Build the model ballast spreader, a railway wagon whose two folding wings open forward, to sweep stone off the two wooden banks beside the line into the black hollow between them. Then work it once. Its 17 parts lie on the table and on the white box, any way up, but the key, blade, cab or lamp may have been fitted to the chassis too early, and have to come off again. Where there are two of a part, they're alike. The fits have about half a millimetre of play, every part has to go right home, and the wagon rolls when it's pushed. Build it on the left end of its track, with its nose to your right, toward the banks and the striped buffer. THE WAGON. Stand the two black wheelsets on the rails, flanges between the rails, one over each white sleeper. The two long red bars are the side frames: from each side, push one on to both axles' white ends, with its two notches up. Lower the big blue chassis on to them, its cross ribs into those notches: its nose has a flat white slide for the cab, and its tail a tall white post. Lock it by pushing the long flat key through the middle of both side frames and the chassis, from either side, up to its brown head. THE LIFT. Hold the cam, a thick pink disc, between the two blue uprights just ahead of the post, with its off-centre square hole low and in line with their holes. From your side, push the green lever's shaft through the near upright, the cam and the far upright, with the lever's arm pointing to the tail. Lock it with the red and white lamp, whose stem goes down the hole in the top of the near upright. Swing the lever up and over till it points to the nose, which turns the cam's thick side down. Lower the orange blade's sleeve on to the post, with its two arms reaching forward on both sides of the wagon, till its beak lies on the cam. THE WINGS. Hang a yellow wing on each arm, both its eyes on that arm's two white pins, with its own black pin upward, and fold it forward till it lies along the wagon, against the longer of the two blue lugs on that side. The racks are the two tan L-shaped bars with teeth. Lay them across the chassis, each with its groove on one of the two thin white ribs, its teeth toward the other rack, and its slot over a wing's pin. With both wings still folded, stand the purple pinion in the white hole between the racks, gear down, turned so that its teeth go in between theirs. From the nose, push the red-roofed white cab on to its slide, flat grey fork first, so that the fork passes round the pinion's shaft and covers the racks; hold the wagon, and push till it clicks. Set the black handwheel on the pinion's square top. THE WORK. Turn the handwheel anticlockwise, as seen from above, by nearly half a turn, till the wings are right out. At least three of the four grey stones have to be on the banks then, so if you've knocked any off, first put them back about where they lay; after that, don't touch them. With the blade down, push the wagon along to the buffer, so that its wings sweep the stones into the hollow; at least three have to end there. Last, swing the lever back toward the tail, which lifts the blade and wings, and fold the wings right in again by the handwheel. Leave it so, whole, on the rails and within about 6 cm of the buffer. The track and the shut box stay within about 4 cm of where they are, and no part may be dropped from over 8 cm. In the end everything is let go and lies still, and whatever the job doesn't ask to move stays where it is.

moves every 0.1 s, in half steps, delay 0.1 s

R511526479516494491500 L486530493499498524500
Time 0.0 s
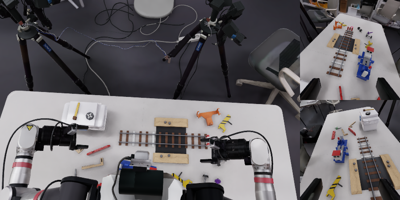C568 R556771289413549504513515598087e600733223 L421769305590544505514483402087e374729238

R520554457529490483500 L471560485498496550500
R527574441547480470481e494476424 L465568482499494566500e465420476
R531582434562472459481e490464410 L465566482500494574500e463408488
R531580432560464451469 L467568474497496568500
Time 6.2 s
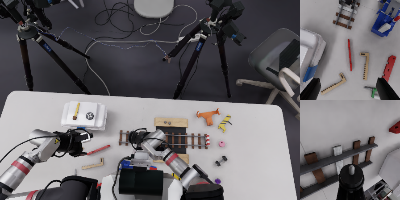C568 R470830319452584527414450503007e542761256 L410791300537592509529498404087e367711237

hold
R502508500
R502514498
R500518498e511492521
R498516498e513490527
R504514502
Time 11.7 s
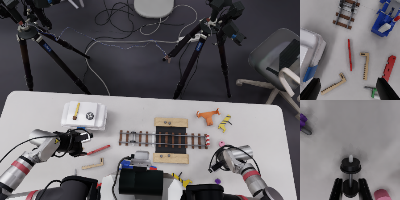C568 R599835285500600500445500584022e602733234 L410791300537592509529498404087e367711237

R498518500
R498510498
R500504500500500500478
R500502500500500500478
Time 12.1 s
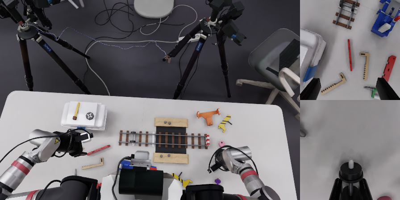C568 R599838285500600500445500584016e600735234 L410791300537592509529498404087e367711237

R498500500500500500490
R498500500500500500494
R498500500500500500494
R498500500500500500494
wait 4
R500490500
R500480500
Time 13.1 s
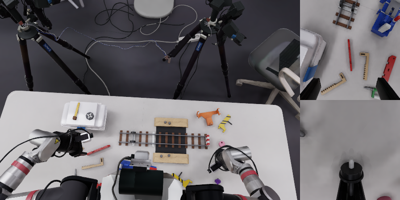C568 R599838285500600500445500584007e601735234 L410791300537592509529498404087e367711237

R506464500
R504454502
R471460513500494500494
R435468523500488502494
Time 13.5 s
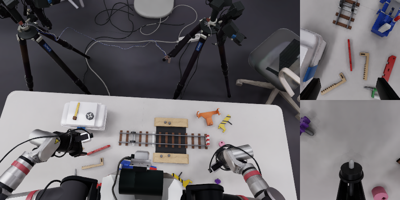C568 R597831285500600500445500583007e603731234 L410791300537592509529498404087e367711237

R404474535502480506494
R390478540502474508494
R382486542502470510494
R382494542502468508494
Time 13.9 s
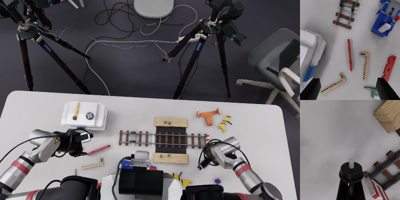C568 R577826292496600500433497574007e601734238 L410791300537592509529498404087e367711237

R380498540504464510494
R378498542505460512494
R382498542504460510494
R384500542506462510494
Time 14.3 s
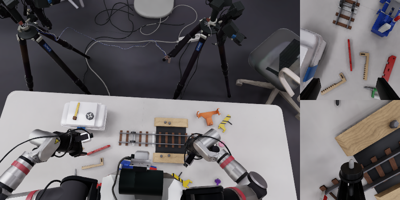C568 R552825300488599500416490553007e592742249 L410791300537592509529498404087e367711237

R382500540506462510494
R382498540506462510494e445514567
R382496542508466510494e441508567
R384494542508468508494
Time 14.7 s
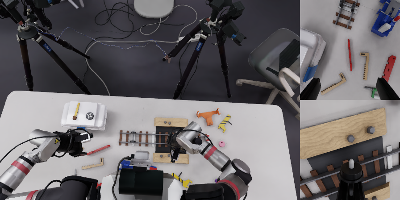C568 R527825309481598501406481527007e580747262 L410791300537592509529498404087e367711237

R384488540506470508494
R384482542506474508494
R423520528506482504494
R461558514504490502494
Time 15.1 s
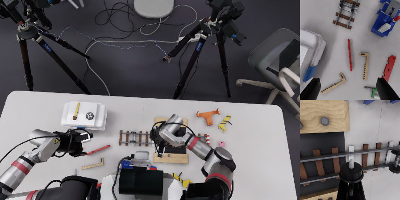C568 R503824317475597502403475506007e566749272 L410791300537592509529498404087e367711237

R490544502
R496510502
hold
hold
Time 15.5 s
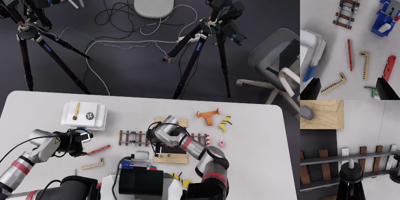C568 R500830318475597502403475503007e560750274 L410791300537592509529498404087e367711237

hold
R500508502
R496514502498498500494
R496516500
R498516500
R500514500
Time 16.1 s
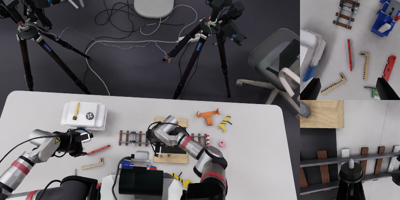C568 R499833318475597501403475502007e558750274 L410791300537592509529498404087e367711237

R500512500
R500506500
hold
hold
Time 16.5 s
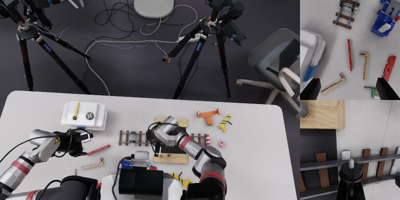C568 R499834318475597500403475503007e557751274 L410791300537592509529498404087e367711237

hold
R502500500500500500517 L506530500500498502486
R502500500500500500517 L512560499500498504486
R504490500500500500513 L520588497496494506460
R506480500 L522604497497490510464
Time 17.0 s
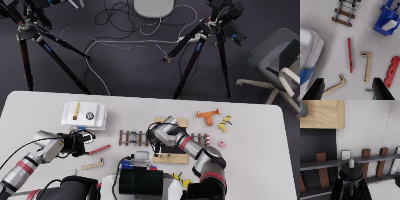C568 R499834318474597501403474502021e557750274 L411799300534594510530499405068e368717238

R510468500 L524608499497492512464
R512458499 L526608499497492510481
R545460488 L526592503498494506492
R579466474502502498500 L524578505
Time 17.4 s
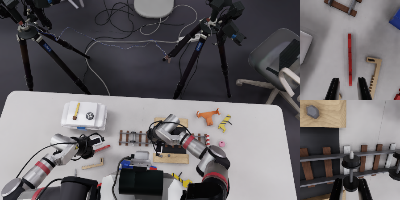C568 R502827318474597501403474502022e563749273 L415821300525596510536500407025e375731241

R608468465 L514542505
R618462460504502496500 L506512502
R626460460504502494500
R622460458502502494500
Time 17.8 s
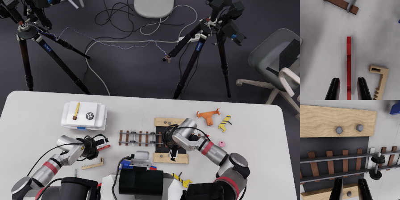C568 R524820311477597503403477502022e583743264 L417829300525596510537500407025e379737242

R622458462504502496500
R622456460504502496500
R620450460504500494500
R616444462504500494500
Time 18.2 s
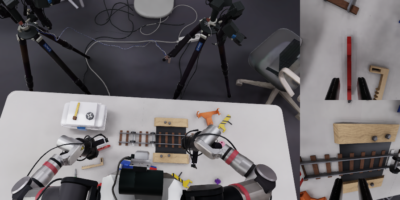C568 R550811302480598506402480503022e601729252 L417829301525596510537500407025e379737242

R565430479
R516418495
R496448502
R500486502
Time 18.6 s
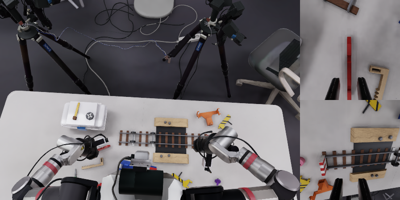C568 R561797299482598507402482503022e609713247 L417829301525596510537500407025e380738242

hold
hold
L502518500
L504536500500498502500
L508534500
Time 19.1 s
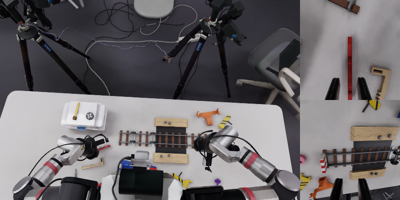C568 R561796299482598507402482503022e610712247 L417831301524596510537500407025e380739243

L508526502
L504516502
L502508500
L502504500500502500475
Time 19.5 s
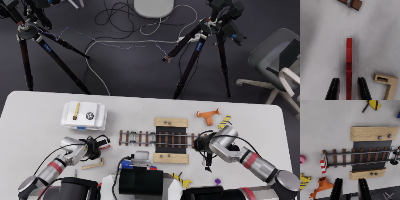C568 R561796299482598507402482503022e610712247 L418836301524597510538500407025e383742243

L500502500500502500475
L500500500500500500489
L500500500500498500494
L500500500500500500493
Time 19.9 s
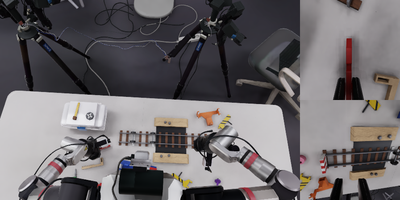C568 R561796299482598507402482503022e610712247 L418836301524597510537500407008e383742244

L500500498500500500493
hold
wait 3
L500490500
L500478500
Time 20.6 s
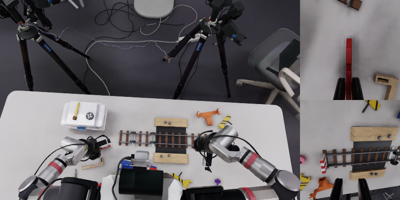C568 R561796299482598507402482503022e610712247 L419836301524597510537500407008e383742243

L498464502
L498456502
L523442513500504500493
L545434522500508500493
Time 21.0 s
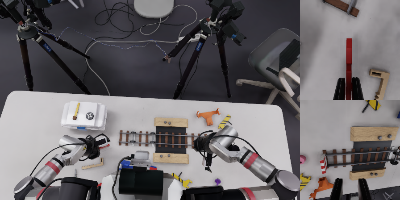C568 R561796299482598507402482503022e610712247 L419829301524597509537500407008e381739244

L576436540502514500493
L595442549502518502493
L615464556502522500493
L619486558502522498493
